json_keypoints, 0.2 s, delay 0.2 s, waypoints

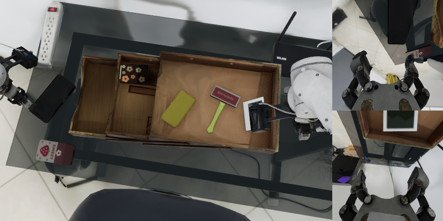R 429 -310 266, 6 -25 -97, 98 22 0, 120. L 393 481 111, -1 2 -100, -42 -91 -1, 97. Camera 191 -9 1068, 24 4 -97, 16 -99 0
{"right": {"points": [422.1, -280.9, 382.1, 360.7, -325.7, 265.9, 497.1, -295.1, 266.1]}, "left": {"points": [395.3, 479.0, 231.1, 368.9, 427.9, 110.6, 418.0, 534.0, 111.6]}}

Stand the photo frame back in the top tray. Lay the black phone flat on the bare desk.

{"right": {"points": [422.6, -280.8, 382.3, 360.6, -325.6, 266.3, 497.6, -295.6, 266.3]}, "left": {"points": [396.2, 481.6, 234.2, 369.6, 430.3, 113.5, 419.9, 537.5, 114.9]}}
